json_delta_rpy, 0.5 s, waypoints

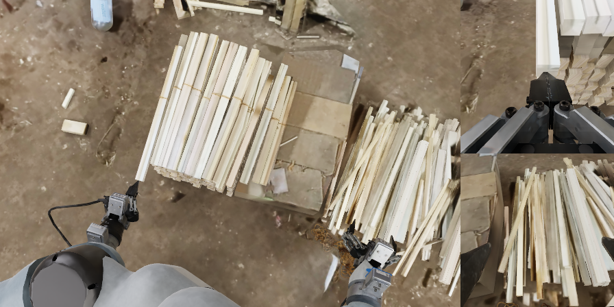R 431 -214 241, 83 12 -55, 15 -99 0, 101. L 186 386 233, 83 26 -49, 30 -95 0, 0. Camera 125 41 1330, 24 16 -96, 55 -84 0

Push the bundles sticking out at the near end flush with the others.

{"left": {"position": {"x": 47.4, "y": 13.9, "z": 9.6}, "rotation": {"roll": 0.0, "pitch": -0.4, "yaw": 0.2}}}
